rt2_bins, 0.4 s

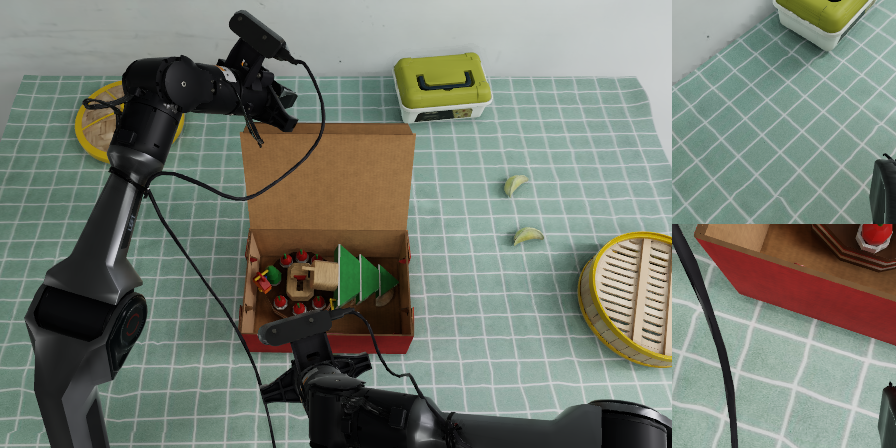R 171 32 110, 42 17 -89, 31 -95 -3, 0. L 513 64 283, 52 -53 -67, -72 -69 -1, 0. Camera 0 -3 851, 47 0 -88, 0 -100 0

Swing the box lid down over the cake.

0 127 129 128 129 128 128 255 128 128 128 129 129 128 255
